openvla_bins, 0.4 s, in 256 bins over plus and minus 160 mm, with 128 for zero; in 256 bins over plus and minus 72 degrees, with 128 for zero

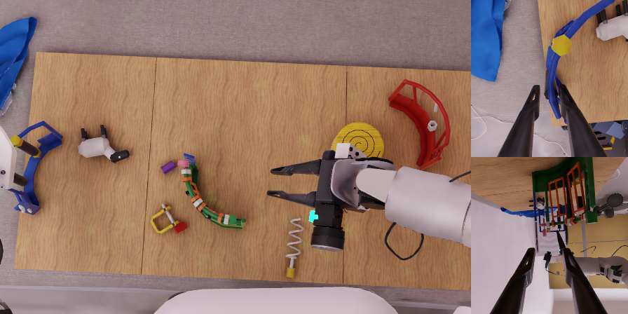R 58 37 903, -81 -1 59, -19 95 -24, 27. L -329 10 935, 5 -8 100, 99 13 -3, 20. Camera 1058, 0 -18 -98

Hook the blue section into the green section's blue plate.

128 128 128 128 128 128 167 128 128 131 128 127 128 0
